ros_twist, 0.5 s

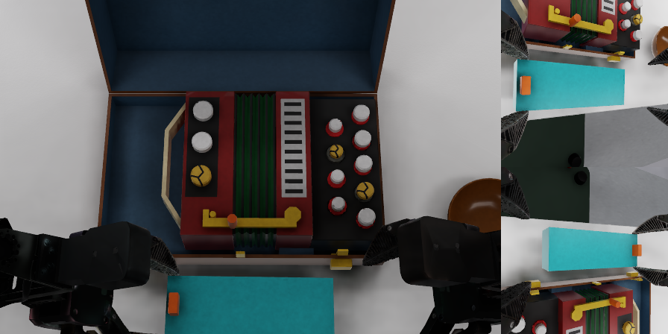R 308 -107 89, -1 57 -82, 100 3 1, 75. L 302 95 69, 2 -57 -82, -100 -3 0, 64. Camera 159 0 861, 36 2 -93, 3 -100 -1

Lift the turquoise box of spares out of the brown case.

right_twist: {linear: {x: 0.000, y: 0.000, z: 0.000}, angular: {x: 0.00, y: 0.00, z: 0.00}}
right_gripper: {position: 0.076}
left_twist: {linear: {x: -0.001, y: -0.001, z: -0.021}, angular: {x: 0.00, y: 0.00, z: 0.00}}
left_gripper: {position: 0.050}
